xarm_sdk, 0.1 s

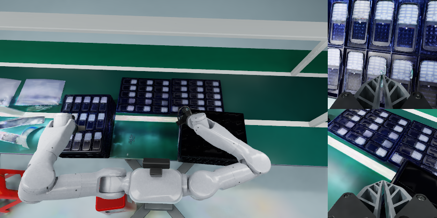R 418 -135 279, 53 29 -80, 48 -88 0, 0. L 298 514 260, 20 19 -96, 16 -97 -16, 3. Camera -80 -26 1338, 46 1 -89, 3 -100 1
right.set_servo_cartesian([418.2, -135.0, 279.0, 179.8, -36.9, 28.8])
right.set_gripper_position(0)
left.set_servo_cartesian([298.2, 514.3, 260.2, -170.4, -12.7, 7.0])
left.set_gripper_position(27)

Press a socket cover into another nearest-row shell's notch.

right.set_servo_cartesian([418.3, -135.1, 278.9, 179.8, -36.9, 28.9])
left.set_servo_cartesian([298.3, 551.6, 235.6, -174.0, -12.7, 8.2])
left.set_gripper_position(0)
